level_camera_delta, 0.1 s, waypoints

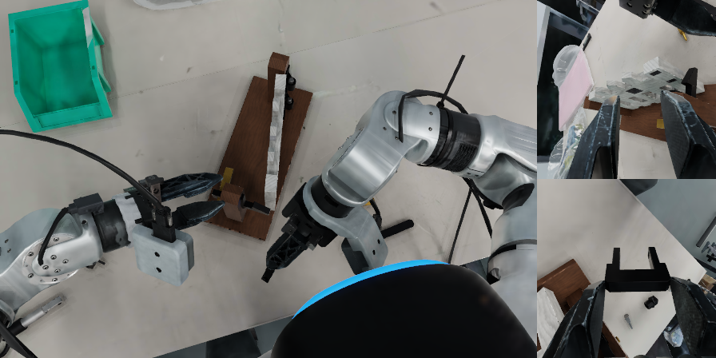R 16 559 74, -46 80 -39, -44 -59 -68, 45. L -61 499 130, 83 38 40, -5 77 -64, 25. Camera 675, 0 96 28, 100 0 0

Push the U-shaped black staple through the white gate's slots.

R489478506477525522455 L494491531462491496501
